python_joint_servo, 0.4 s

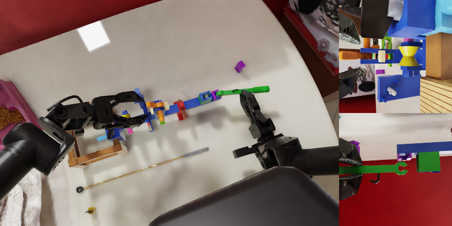R joints -14 -50 88 -84 4 32 -75, 351 -315 92, 100 4 -3, 3 -1 100, 14. L joints -57 52 -92 -89 -137 9 39, 389 33 186, -3 -87 -50, 100 -3 0, 47. Camera 168 29 942, 23 -8 -97, -33 -94 0
right.servo_j([-0.242, -0.869, 1.527, -1.467, 0.073, 0.558, -1.316])
right.gripper.move(0.014)
left.servo_j([-0.988, 0.908, -1.602, -1.554, -2.398, 0.153, 0.682])
left.gripper.move(0.047)

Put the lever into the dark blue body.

right.servo_j([-0.235, -0.821, 1.519, -1.413, 0.082, 0.551, -1.332])
right.gripper.move(0.000)
left.gripper.move(0.048)
